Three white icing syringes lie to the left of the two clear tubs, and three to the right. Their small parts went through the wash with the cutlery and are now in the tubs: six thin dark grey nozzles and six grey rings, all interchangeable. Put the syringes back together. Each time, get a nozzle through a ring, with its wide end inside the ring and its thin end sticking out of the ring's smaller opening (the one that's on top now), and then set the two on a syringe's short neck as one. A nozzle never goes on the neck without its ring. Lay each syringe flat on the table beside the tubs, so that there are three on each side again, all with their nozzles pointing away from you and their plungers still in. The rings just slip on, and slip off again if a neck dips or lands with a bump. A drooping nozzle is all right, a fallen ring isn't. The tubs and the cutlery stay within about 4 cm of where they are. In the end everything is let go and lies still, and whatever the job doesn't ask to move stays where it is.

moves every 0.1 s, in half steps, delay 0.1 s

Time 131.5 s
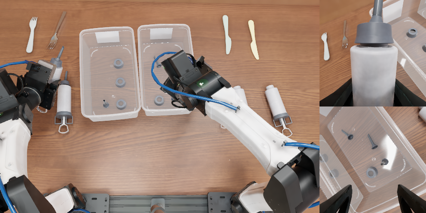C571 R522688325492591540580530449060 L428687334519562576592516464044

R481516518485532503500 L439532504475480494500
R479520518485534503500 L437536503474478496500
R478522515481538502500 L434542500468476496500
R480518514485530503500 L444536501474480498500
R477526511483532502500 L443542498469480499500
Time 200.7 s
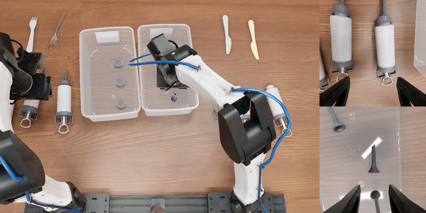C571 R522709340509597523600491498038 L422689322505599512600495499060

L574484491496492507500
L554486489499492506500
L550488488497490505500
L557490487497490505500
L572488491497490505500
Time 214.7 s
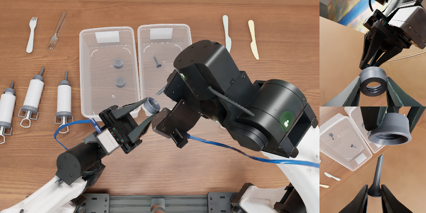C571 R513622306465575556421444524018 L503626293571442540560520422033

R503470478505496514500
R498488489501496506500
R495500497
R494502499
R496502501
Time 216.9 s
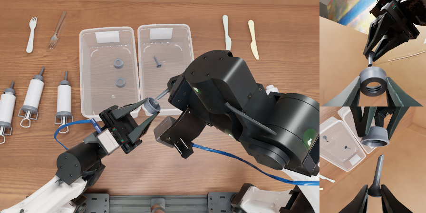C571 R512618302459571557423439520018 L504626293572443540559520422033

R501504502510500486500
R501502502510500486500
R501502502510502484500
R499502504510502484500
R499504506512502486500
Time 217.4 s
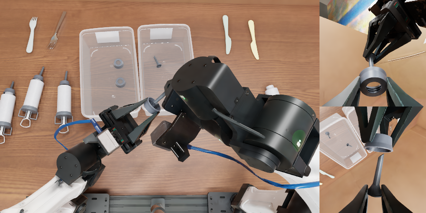C571 R511619301463572559418445516018 L504626293572443540559520422033

R499504504509502490500
R498508500508502494500
R494512499505504495500
R496516499503504495500
R502512500503504495500
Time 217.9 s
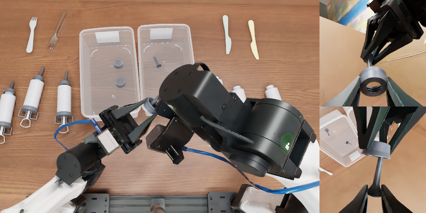C571 R509620300465572561416448513018 L504626293572443540559520422033

R505508503503506497500
R505508503502506499500
R505508503
R505508503
R506502501
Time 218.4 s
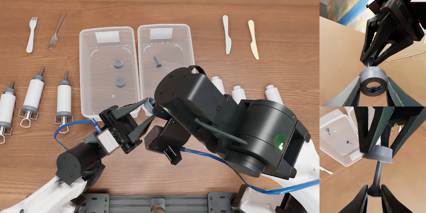C571 R509621300467572561415449513018 L504626293572443540559520422033

R506496499
R505496497
R504496499
hold
hold
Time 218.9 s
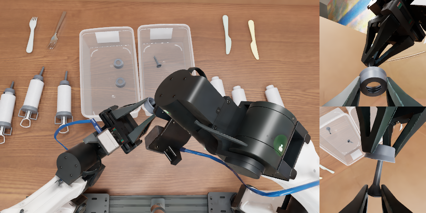C571 R509621300468571562415449514018 L504626293572443540559520422033

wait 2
R498502491500502500500
R496506485502504500500
R490510481
R491512487
R490510491
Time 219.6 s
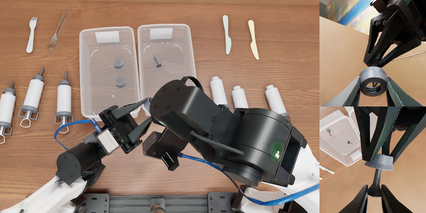C571 R508622298468571563415449514018 L504626293572443540559520422033

R495508495
R493508494
R493508494
R490510491
R491508494
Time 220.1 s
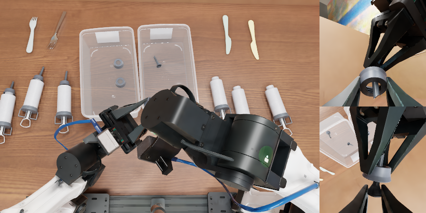C571 R506624296468571563416449515018 L504626293572443540559520422033

R497506497
hold
hold
hold
hold
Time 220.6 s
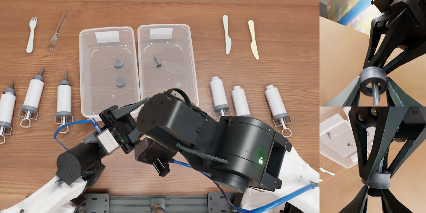C571 R505625296469570564416449515018 L504626293572443540559520422033

R500500498502500500526
R500500498502500500526
R499500498500500500515
hold
hold
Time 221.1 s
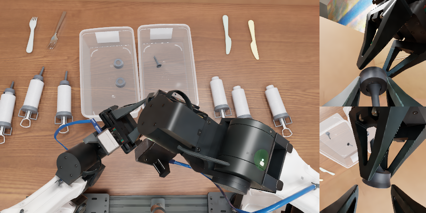C571 R505625295468570564416448515044 L504626293572443540559520422033

hold
R507484487
R517466473
R527456474499506506500 L493484494505498495500
R531458483497514512500 L486466490511494490500
R537480501492522515500 L473440483518492484500
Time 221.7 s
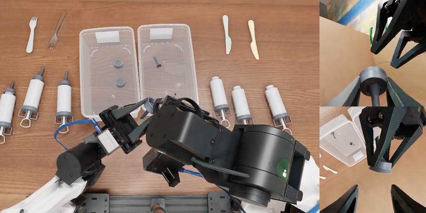C571 R510620291469571563415449516044 L504626293572443539559520422033

R538492511489528518500 L461416474524488477500
R532500512490524516500 L463416476522488477500
R540506514489528518500 L459406474525486475500
R544516515485530519500 L456404471525486473500
R537520515486528517500 L454408468525486475500
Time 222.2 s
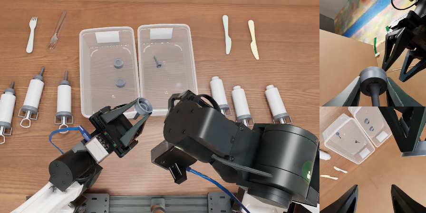C571 R517619292473571565424443531044 L499617289564432536565523427033

R533524516485528519500 L451408465523486473500
R533528516483530520500 L447408462524486471500
R532526514484528517500 L453418466521488474500
R533528516483530520505 L454426468518488476500
R536534521482536522505 L455430466518490478500
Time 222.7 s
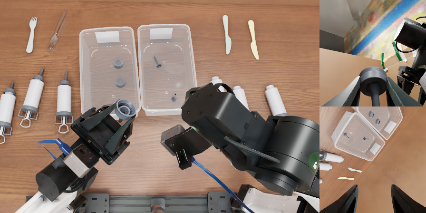C571 R525624296480574564438440550045 L491604283552421531573522435032

R542540523482540524505 L463444475515492481500
R540542522481542526500 L474458481510494486500
R538546522479542526500 L482470489507496489500
R536548523479542526500 L484472490506498491500
R529552524481542526500 L486472490506498491500
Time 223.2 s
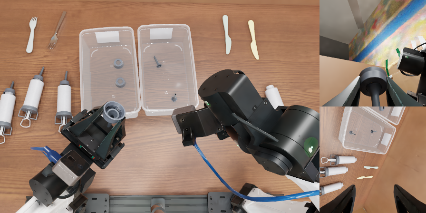C571 R535631302489578562463439570051 L488599280547417529576521438032

R527556525481544526500 L486472490506498491500
R525560525481544526505 L488478491506498493500
R523562524482546524505 L491486494
R521564524482546524505 L495492497
R521564526482546524500 L499496498
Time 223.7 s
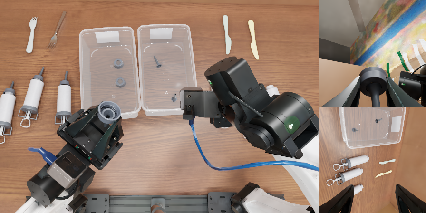C571 R542643307496583556494444583056 L486596279544414527577520439032

R520568529482548524500
R517572531482548524500
R517578531480548522500
R517580531480548522500
R518580529480548522505
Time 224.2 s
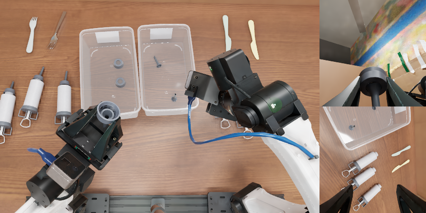C571 R547655313503587550527452583057 L486596279544414527577520439032

R518582529480548524505
R518582527482548524500
R516582527482550524500
R517582525482550524500
R518584527482550524500
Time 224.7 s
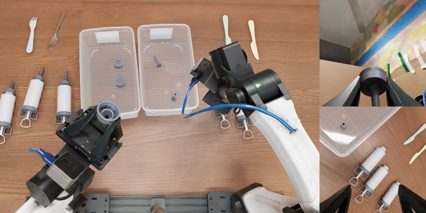C571 R551669319506591541557463573062 L486596279543414527577520439032

R519584525482550524500
R519584523482550524500
R519584523484550525500
R520586521484550523500
R520586519484550523500
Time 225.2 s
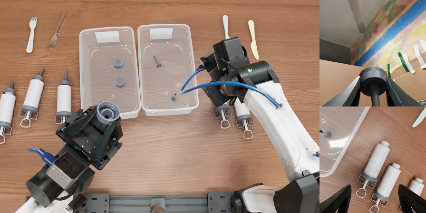C571 R556684325507594532582476553062 L486596279543414527577520439032

R519580517484546523500
R514562510487536519500
R511554507487530518500
R507548506490526516500
R509548506490524514500
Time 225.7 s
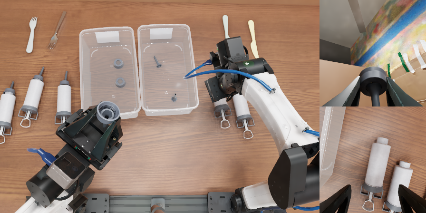C571 R559695329505596526594487532062 L486596279543414527577520439032

R507546504488522514500
R506538501489516512500
R506534501491514510500
R505530503494514509500
R508532502494514509500
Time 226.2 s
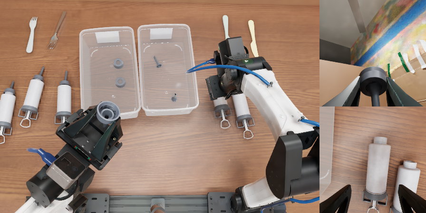C571 R560699330503597523597492521062 L486596279543414527577520439032

R508536500491514510500
R507534498492512508500
R505528497492508508500
R503522497492504506500
R503520497492504506500
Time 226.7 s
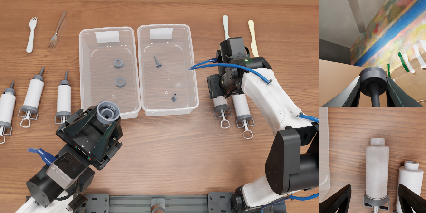C571 R560702331502598522599494515062 L486596279543414527577520439032

R503520497495502505500
R503518497495502505500
R501514496495502503500
R499510496
R499506498
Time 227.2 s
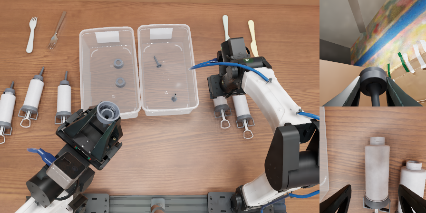C571 R561704331501598520599496514062 L486596279543414527577520439032

hold
hold
hold
R508524502
R513546505500504500500
R513560507
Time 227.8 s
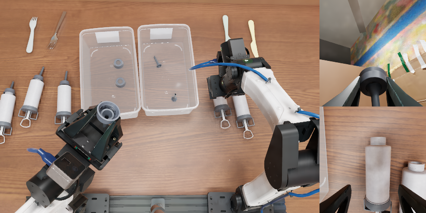C571 R561706332500598520599497513062 L486596279543414527577520439032

R507558506
R500550508
R500546510
R501528506
R501512502
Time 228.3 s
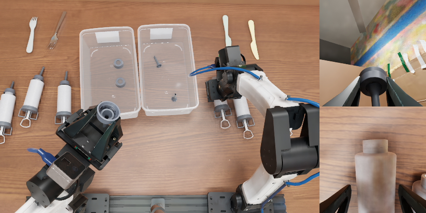C571 R562718333501598519599497512062 L486596279543414527577520439032

R501500502502498500494
R499498504502498500494
R499498504502498500488
R499496504502498500488
R499496504502498500488
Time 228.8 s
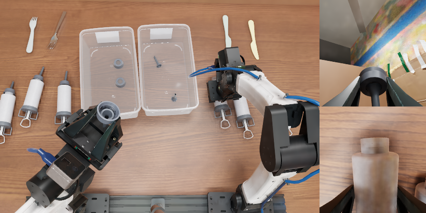C571 R562719333501598519599497512049 L486596279543414527577520439032

R500496502500498500488
R500496502500498498488
R500498502500498498494
R500498502500498500494
R499478498502498500494 L503508505495500503500
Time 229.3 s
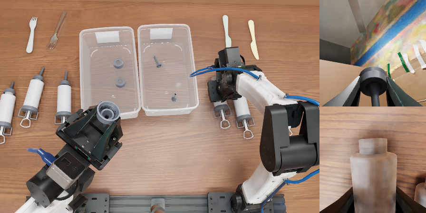C571 R562719333501598519599497512043 L486596279543414527577520439032

R499458494502498500504 L506516510492502506500
R498430489 L510530519487502513500
R497402495506500499500 L516546527481504518500
R494400515514500501500 L513546524482504516500
R488396522526494502500 L519566533474506522500
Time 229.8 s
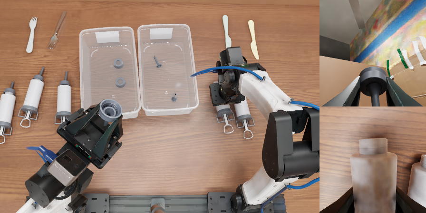C571 R563713327501599512599497512043 L487597281547417530576520438032

R483400512531488501500 L524586545466506529500
R476406506535478500500 L527598550461508534500
R471420501537472501500 L527602548461510534500
R474454496525476500500 L518574527474510522500
R475466494523476497500 L518578527472510522500
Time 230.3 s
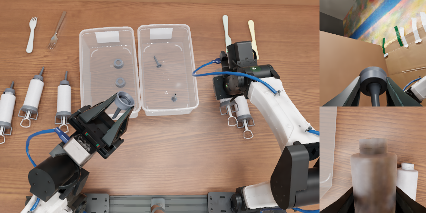C571 R561697331498595532598495520043 L491610289562435545571521432032

R472468497529472499500 L520590536467510527500
R475470494525478500500 L513578530472508522500
R472466495527474498500 L514580528472510524500
R467468498531472499500 L517592533465510526500
R462466495535466498500 L518602537459510531500
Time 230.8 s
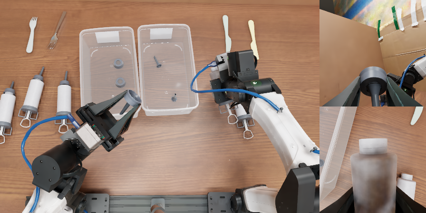C571 R557694332493588547594490532043 L494622295572454551565519426032

R462462495538464497500 L516598535462512530500
R460464494538464497500 L513588532464512530500
R461468492538464497500 L513582532466512531500
R459470490536464496500 L510568527470512530500
R459470490536464496500 L508562525473512528500
